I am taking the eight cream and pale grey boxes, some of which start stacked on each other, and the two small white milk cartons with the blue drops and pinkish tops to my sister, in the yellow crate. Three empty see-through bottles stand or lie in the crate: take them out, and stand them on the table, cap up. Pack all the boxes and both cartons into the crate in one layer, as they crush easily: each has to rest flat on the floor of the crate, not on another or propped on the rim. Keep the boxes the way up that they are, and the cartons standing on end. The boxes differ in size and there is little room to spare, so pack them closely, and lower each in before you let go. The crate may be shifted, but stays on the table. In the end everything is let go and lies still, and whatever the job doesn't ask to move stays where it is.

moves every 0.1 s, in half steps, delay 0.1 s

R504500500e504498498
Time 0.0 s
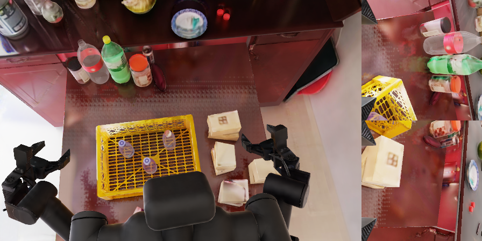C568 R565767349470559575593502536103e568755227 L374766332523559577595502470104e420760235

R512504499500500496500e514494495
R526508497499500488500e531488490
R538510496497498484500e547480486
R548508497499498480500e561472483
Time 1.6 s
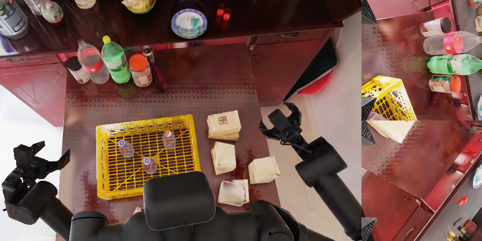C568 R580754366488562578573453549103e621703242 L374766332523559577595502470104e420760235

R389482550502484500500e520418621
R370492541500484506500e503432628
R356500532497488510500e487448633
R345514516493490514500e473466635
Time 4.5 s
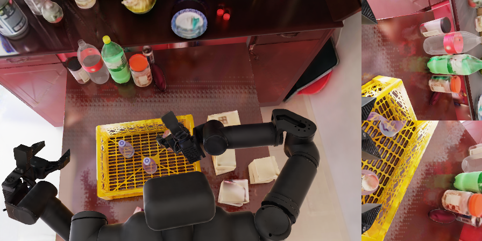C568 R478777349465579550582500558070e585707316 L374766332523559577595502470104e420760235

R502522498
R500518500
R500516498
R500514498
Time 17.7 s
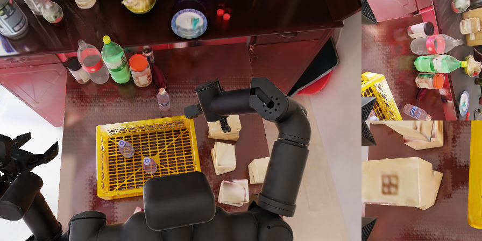C568 R544787366533594506483500599103e563668324 L374736331523559577596500471104e395749237

L498436502e436446495
L492478498500500506500
hold
hold
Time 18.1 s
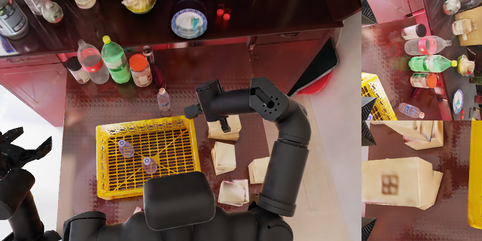C568 R544787366533594506483500599103e563668324 L374726332523559577595502470104e385741237

hold
L500502502e498498500
L502504504498502504500e496496498
L504506508497506510500e492492498
L507510514495508514500e488488495
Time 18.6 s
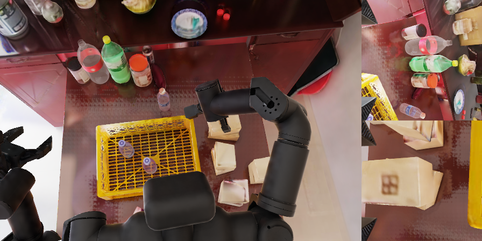C568 R544787366533594506483500599103e563668324 L374726333522560576595505468104e384740237

L511514519493510514500e484482495
L519516525495514518500e480478493
L521518527495516520500e478474491
L528520530495520522500e476470493
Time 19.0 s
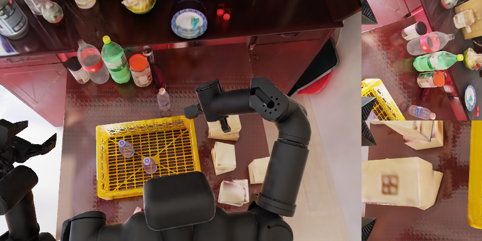C568 R544787366533594506483500599103e563668324 L377729338522566572590515460104e380736236

L534524532495522522500e474466495
L544528534495522520500e472462495
L552530535497524520500e472460497
L562532533499526518500e472458497
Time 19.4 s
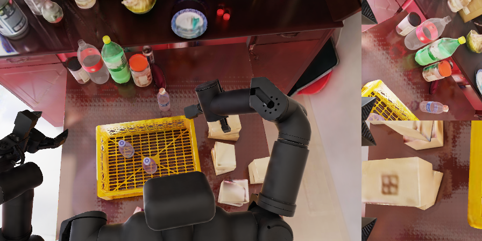C568 R544787366533594506483500599103e563668324 L385733345523569568581526447104e375730235

L571538530499524514500e472454497
L579540524499524510500e472450499
L587542517500524504500e474450501
L590544509500520500500e476450505
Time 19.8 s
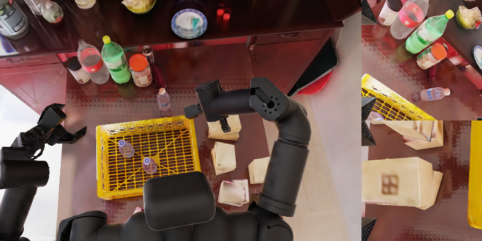C568 R544787366533594506483500599103e563668324 L403740352531570565566533433104e369719235

L588546503498516498500e478448507
L588546495496514494500e479446511
L587544489495510490500e481446513
L577544484493502488500e483448515
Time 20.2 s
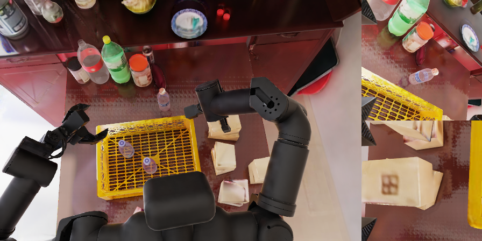C568 R544787366533594506483500599103e563668324 L422748352541568561562529427104e365709236

L565544481493498488500e487450515
L555544477491494487500e489452517
L545548474487488487500e491452520
L533546474485484489500e493454522
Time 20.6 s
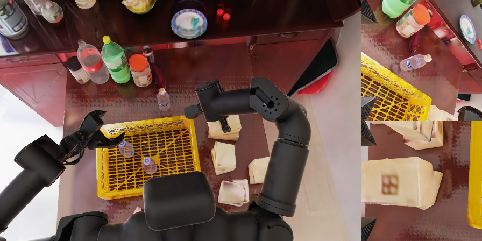C568 R544787366533594506483500599103e563668324 L434755349544566561569518430104e363699240

L519546475484482491500e495458522
L509546476484480493500e497462522
L499550474482478495500e499466522
L491550474480478499500e499470522
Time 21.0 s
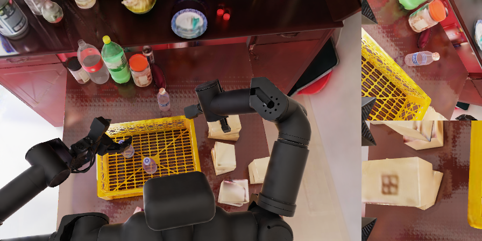C568 R544787366533594506483500599103e563668324 L437763345539570560581506441104e362691244

L485546473482478501500e501470522
L483538477486480501500e501474518
L483526483490484501500e501478514
L485520487492488504500e501484512
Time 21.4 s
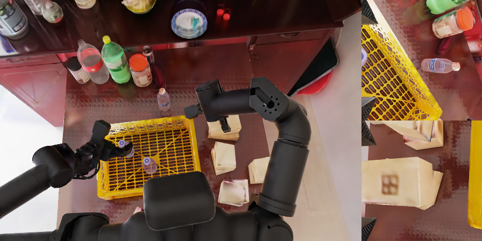C568 R544787366533594506483500599103e563668324 L433771341530576557589500454104e362686247

L487518487492490504500e501490510
L494512492496494502500e502494506
L498506496e500498504
L500504496
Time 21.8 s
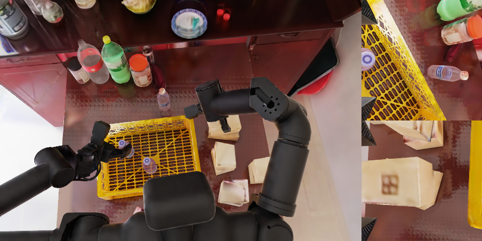C568 R544787366533594506483500599103e563668324 L431774339525579556591500459104e362684249

hold
hold
hold
L500512500500502500466
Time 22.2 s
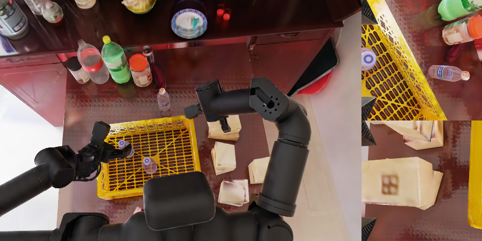C568 R544787366533594506483500599103e563668324 L431774339525579556591500459104e362684249

L500522498500500500466
L496530494498500500472
L498528496498500500487
L498524498
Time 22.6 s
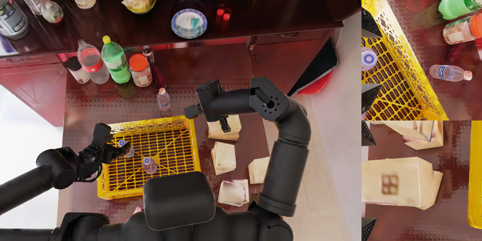C568 R544787366533594506483500599103e563668324 L431778340526578557591500459071e362683251

L496524496
L496520496
L498516496
L500514498
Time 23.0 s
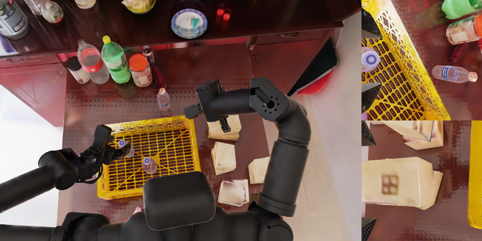C568 R544787366533594506483500599103e563668324 L431782339526578556591500459071e363682254

L498514500
L498514498
L498514498
L498512500
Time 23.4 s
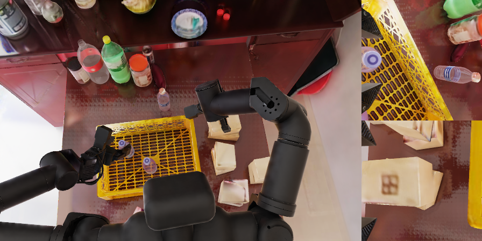C568 R544787366533594506483500599103e563668324 L431784339526578556591500459071e363682256

L498512500
L500510498
L500510498
L500510500
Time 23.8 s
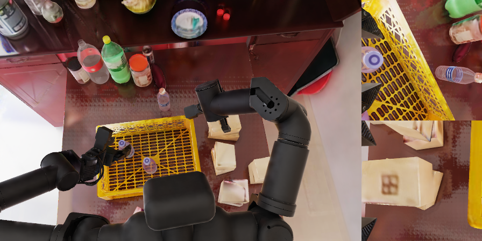C568 R544787366533594506483500599103e563668324 L431786339526579556591500459071e363682257

L498510500
L498512500
L498510500
L500510498
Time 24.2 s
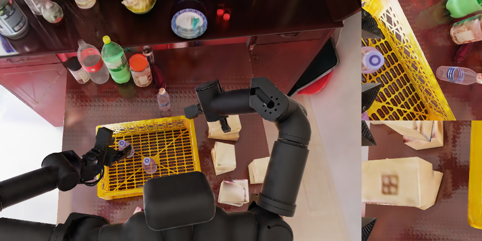C568 R544787366533594506483500599103e563668324 L430788339526579556591500459071e364682259

L500508500
L498506500
hold
hold
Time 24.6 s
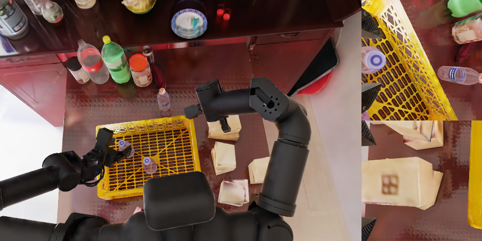C568 R544787366533594506483500599103e563668324 L430789339526579556591500458071e364682259

hold
L500500500500500500494
L500500500500500500494
L500500500500500500487
L500500500500500500487
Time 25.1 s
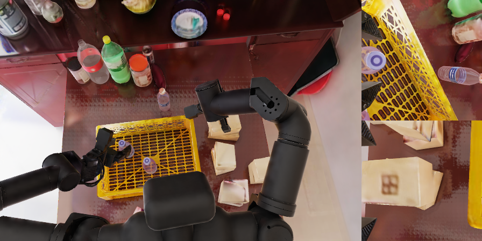C568 R544787366533594506483500599103e563668324 L430789339526579556591500458065e364682259

L500500500500500500487
L500500500500500500487
L500500500500500500487
L500500500500500500487
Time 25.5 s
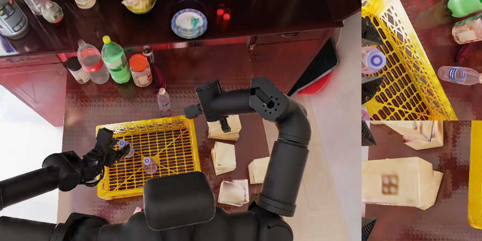C568 R544787366533594506483500599103e563668324 L430789339526579556591500458048e364682259

L500500500500500500487
L500500500500500500487
L500500500500500500487
L500500500500500500487
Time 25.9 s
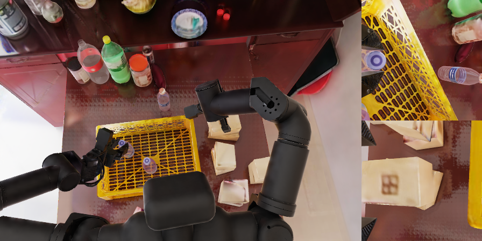C568 R544787366533594506483500599103e563668324 L430789339526579556591500458032e364682259

L500500500500500500487
L500500500500500500487
L500500500500500500494
L500500500500500500494
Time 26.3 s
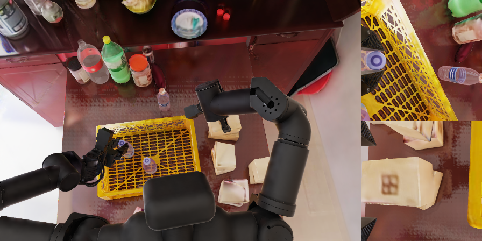C568 R544787366533594506483500599103e563668324 L430789339526579556591500458031e363683257

L500452500500500500494
L500404500500500500504
L507366520506500496500
L506356530510500497500
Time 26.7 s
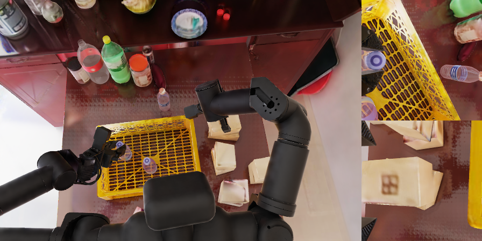C568 R544787366533594506483500599103e563668324 L429780335525582552591500458031e362684251

L505356556512498497500e500494492
L498368574512498495500
L483438549
L486480533500502504500e512404533
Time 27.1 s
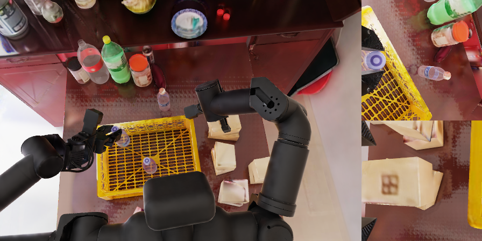C568 R544787366533594506483500599103e563668324 L429754346526578557591499458031e362682247

L491496526e514416531
L481496527
L489496527500502502500
L493498524
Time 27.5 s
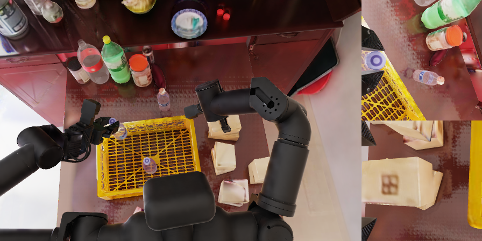C568 R544787366533594506483500599103e563668324 L428753351527579555590500457031e364670253

L491496526
L493496526
L493498526
L493502526500502500500
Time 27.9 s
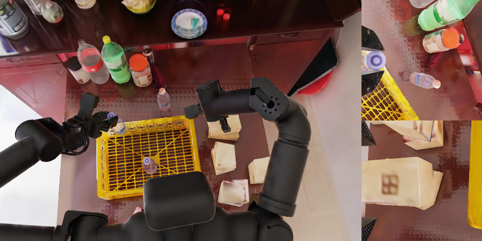C568 R544787366533594506483500599103e563668324 L426752357527579556590500457031e366666257

L493504528
L491504528
L493504528
L493504528
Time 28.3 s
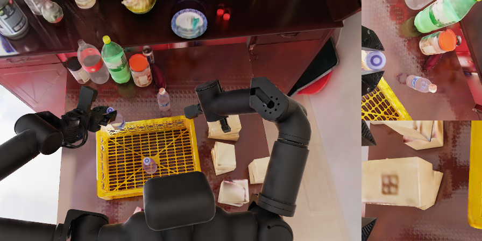C568 R544787366533594506483500599103e563668324 L425752362527579556590500456031e368663261

L493504528500502502500
L493504528
L493504528
L493504528498502500500
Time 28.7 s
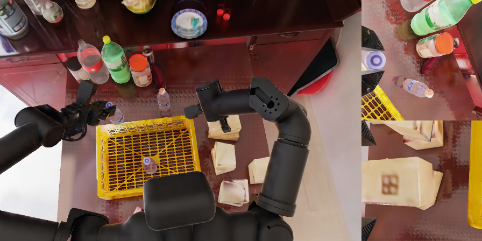C568 R544787366533594506483500599103e563668324 L423753367527579555589500455031e370661266

L495504528
L492504530
L495506528
L495504528
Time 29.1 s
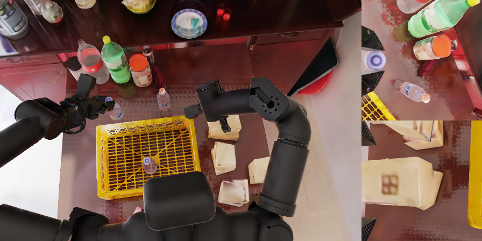C568 R544787366533594506483500599103e563668324 L422753373528579555589500454031e373660271

L495504528500502500500
L495504528
L493510526
L495516524
